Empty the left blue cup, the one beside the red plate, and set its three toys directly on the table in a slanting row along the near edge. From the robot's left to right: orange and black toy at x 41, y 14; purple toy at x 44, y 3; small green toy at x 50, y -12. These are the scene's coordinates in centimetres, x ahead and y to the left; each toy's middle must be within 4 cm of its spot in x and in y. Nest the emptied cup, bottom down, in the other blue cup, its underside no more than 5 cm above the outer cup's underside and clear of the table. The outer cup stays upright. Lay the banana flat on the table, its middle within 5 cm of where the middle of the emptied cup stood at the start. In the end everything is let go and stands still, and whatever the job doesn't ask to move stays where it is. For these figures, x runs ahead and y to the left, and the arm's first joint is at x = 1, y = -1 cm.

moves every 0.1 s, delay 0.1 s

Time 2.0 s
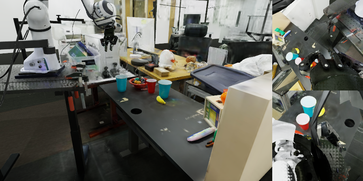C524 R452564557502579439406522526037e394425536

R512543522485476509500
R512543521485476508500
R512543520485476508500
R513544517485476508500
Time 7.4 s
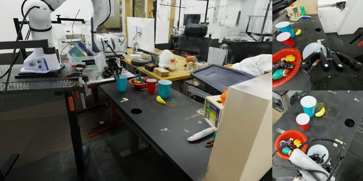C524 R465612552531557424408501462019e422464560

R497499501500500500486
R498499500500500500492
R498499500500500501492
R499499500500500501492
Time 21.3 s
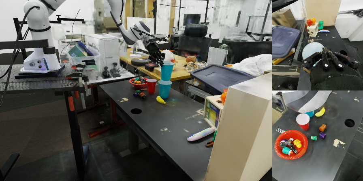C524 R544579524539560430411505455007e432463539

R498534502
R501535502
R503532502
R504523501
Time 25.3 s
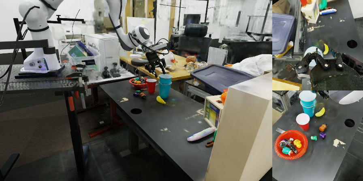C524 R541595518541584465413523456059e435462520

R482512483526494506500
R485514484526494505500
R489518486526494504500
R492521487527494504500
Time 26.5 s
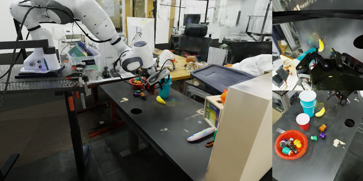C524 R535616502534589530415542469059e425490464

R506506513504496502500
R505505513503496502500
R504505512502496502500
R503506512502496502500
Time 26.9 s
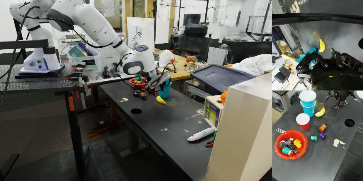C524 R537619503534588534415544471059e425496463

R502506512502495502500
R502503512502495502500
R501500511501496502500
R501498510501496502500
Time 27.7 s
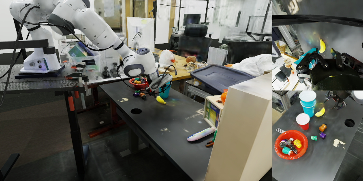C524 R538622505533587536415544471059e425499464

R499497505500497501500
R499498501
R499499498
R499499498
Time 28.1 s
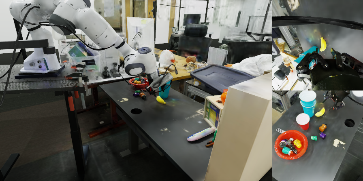C524 R538621507531587537415544469059e426499464

R499499498
R498499498
R498499498
R498499498
R498499499
R498500499
R498500499
R498501500
R498501500
R498500500
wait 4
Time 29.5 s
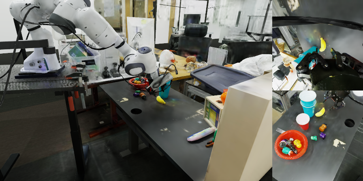C524 R538621507531588537415543469059e426499464

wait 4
R501507504
R502513508500502500500
R505522513
R509527516
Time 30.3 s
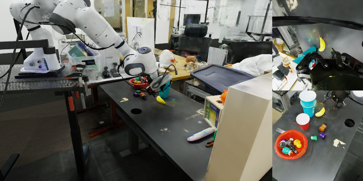C524 R537622507530588537415542468059e426499465

R513526516
R517526513501503498500
R518525510501503497500
R518523507501503497500
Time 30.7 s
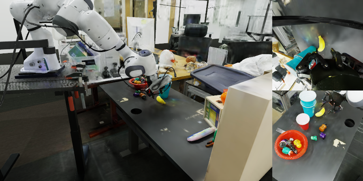C524 R537628511528589536414541468059e428502468

R517522506500503497500e509523518
R515518504500502497500e508518516
R514517504500501497500
R514515505500500497500
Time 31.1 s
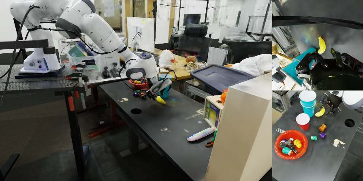C524 R538631512529589536414540470059e430505471

R514516505500500497500
R512516504500500497500
R510515503500500497500
R509513503500500497500
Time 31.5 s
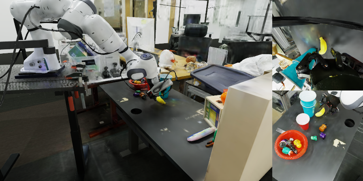C524 R540632513529589536414541470059e431506472

R508512502500500497500
R508513502500500497500
R508514503500500497500
R508513503501500497460
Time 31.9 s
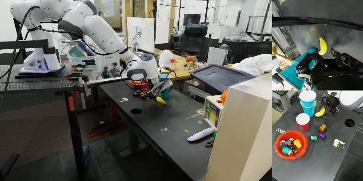C524 R540633513529589536414541470059e431507473

R507510502501500497460
R507507501500500497460e503509507
R507506501500500498460e503507507
R507505501500500498464
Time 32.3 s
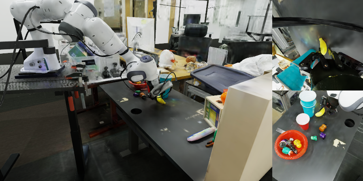C524 R540635513530588536414542470028e431509474

R505505501500500499473
R503505500500500499474
R501505500500500499474
R499505499500500500474
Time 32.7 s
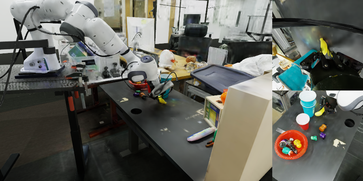C524 R542635514532588536415543470027e432509475

R498505500
R497504500
R497504500
R497504500
R497504500
R497504500
R497504500
R497504500
R497504500
R497504500
R497504500
R497504500
R494498497
R491492495
R484479491
R477467487500499502490
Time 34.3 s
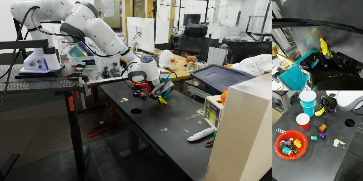C524 R543635513532588536415544470027e431509474

R462456492500498503490
R450448499500497503490
R443454513499496504490
R438463523499496505490
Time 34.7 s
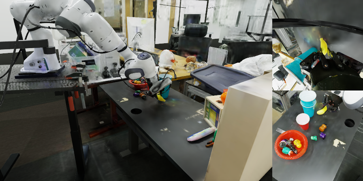C524 R538628511533587537416545469027e429502470

R437473529498497506490
R449479522498498505490
R451482521498498504490
R452483521498498504490
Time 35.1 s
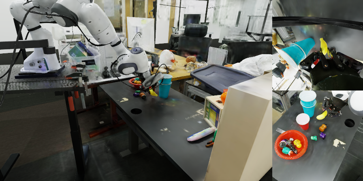C524 R525623520529587539416543467027e428491468

R450483525497498504490
R457483520497498504490
R457482522497498504490
R455481523497498503490
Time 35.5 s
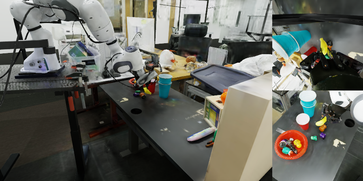C524 R515622528526588540416541465027e429485471

R451481526497498503490
R457483520497499503490
R456482521498499504490
R455481522498499504490
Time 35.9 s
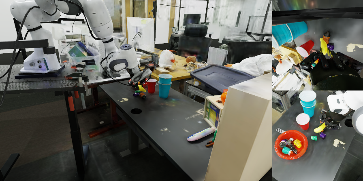C524 R506622535525588540416540463027e431480476

R451481525498498504490
R457482520498499503490
R456482521498498503490
R454482523498499504490
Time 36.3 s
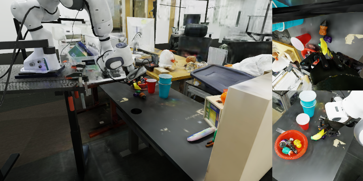C524 R498621542523589540417539461026e433476481

R450483526498499504490
R458483520498499504490
R458487521498499504490
R458491521499500504490
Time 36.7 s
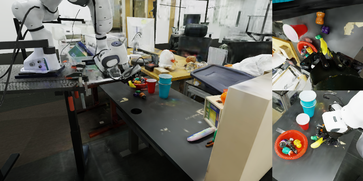C524 R488621551520589540418538457026e435472491

R457494521499500504490
R457503521499500504490
R461508519499500504490
R467510516500501504490
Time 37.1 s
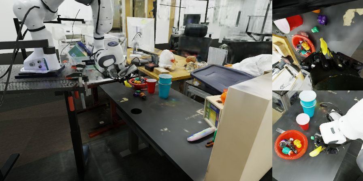C524 R480623556518590539418536455026e437471498

R474513512500501504490
R480514508501502503490
R485513505501502503490
R489511504502502502490
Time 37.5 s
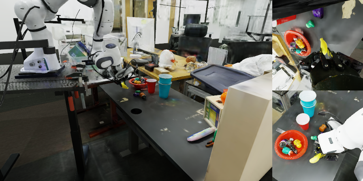C524 R475628559517591538418534454026e439474504

R491509504502502502490
R492505504
R492504504
R492504505
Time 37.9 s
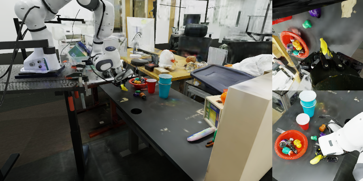C524 R474632559516591538418534455026e440478505

R492505505
R492505505
R492503505
R492500504
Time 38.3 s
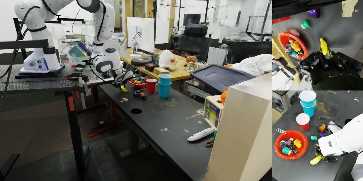C524 R474634559516591538417534455026e441480505

R491498504
R491498504
R491498504
R491498504
R491498503
R491498503
R491498503
R493498502
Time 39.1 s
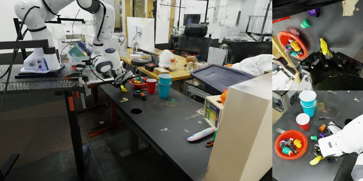C524 R474634560517591539417534455026e441480505

R495498502
R498498501
R499498500
hold
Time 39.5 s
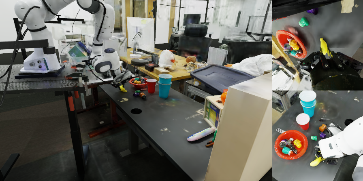C524 R472634560516591539417534456026e441480505

R500498499
R501498499
R501498499
R501498499
R501498499
R501498499
R501498499
R501498499
R501498499
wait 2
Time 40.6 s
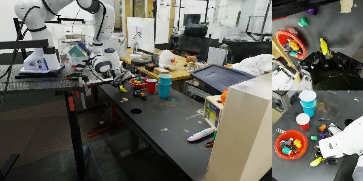C524 R472634560516591539417533456026e441480505

hold
hold
hold
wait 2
R500500500500500500525
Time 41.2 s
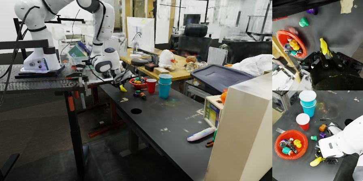C524 R472634560515591539417533456026e441480505

R500500500500500500525
R500500500500500500525
R500500500500500500517
R499494497499500500508
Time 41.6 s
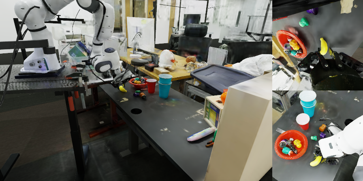C524 R472634560515591539417533456048e441480505

R497489494
R495477488498500501500
R493467482497500501500
R501460473495500502516
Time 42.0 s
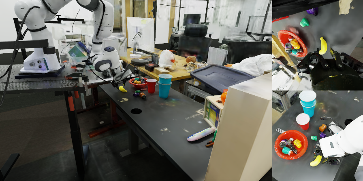C524 R472631559515591539417533456051e440476504

R509456467493501503516
R522464466491501504513
R531474467490501504500
R536484472490501504500
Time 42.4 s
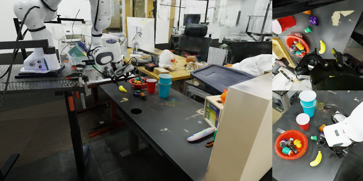C524 R475621550512594532415527454067e435465500

R541493477491501503500
R545499480492501503500
R548503481492501503500
R537504488495502502500
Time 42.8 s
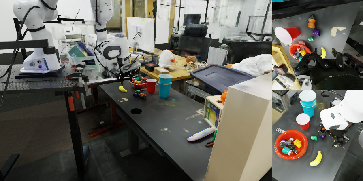C524 R485617541508597522414518452067e432459498

R538505488495502502500
R539507488495502503500
R544509486494502503500
R537510493496502502500
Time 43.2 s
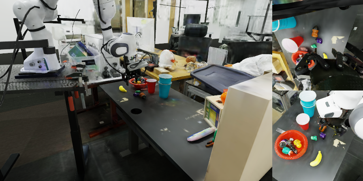C524 R495615534506599513414512451067e432459498

R535513496497502502500
R531516499497501503500
R531517498497501503500
R530516499497501502500
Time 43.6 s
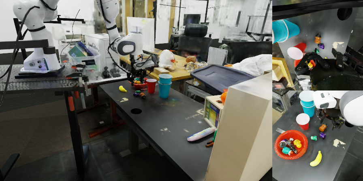C524 R504615528503600506413506452067e433461499

R527516500
R521516501
R517517502499500501500
R515518502
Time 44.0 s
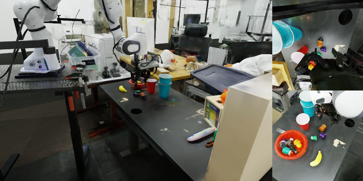C524 R509615527502600504412504452067e435464500

R514519503499500502500
R514519503499500501500
R515519503498500501500
R513518504
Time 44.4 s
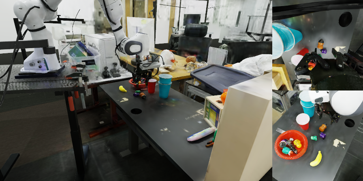C524 R511617525501600501412501453067e436466501

R511517505
R509515506
R507514506
R506514506
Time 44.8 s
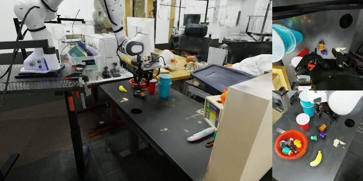C524 R512618525501600499412500452067e437468502

R506514507
R505512506
R504509505
R503505502
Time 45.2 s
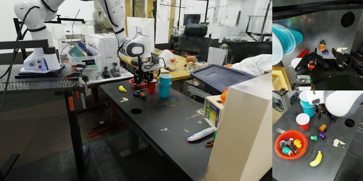C524 R513621526500600500411500454067e438470503

R502501500
R502498499
R501498499
R499498500
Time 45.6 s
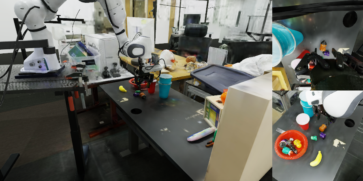C524 R514622526500600500412500453067e438471504

R498498500
R498498500
R498498500
R498498500
R498499500
R497499500
R497499500
R498498500
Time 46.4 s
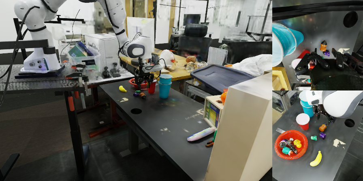C524 R514622526501600500412501453067e438471504

R499498500
R499497500
R499497500
R499498500
R499498500
hold
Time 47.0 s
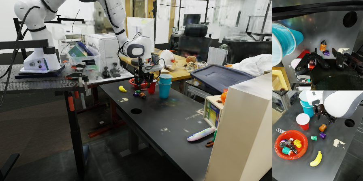C524 R514622526500600500412501453067e438471504

hold
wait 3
R500507500500503501500
R499515500500506500500
R498525499500508500500
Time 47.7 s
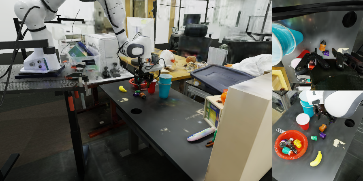C524 R514621526500600500412500453067e438471504

R499532499500509500500
R500534499500508500500
R504533500500506500500
R508529501499504499500
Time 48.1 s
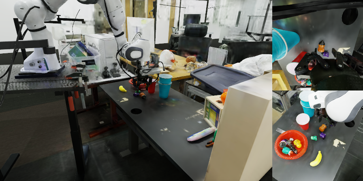C524 R511627526499600501410500457067e439474503

R510526501499503499500
R510523501498503499500
R510521501498503499500
R510520500498503499500
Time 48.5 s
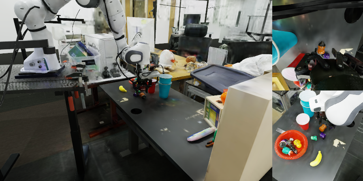C524 R510631526499600502409500458067e440477503

R510520500498503499500
R509521500498503499500
R509519500498503499500
R509516500498503498500
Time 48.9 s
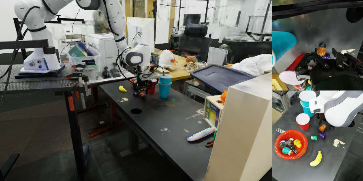C524 R511634526499600502409500458067e441480504

R509514500498502498500
R508512500498502499500
R508511500498502499500
R508511500498502499500
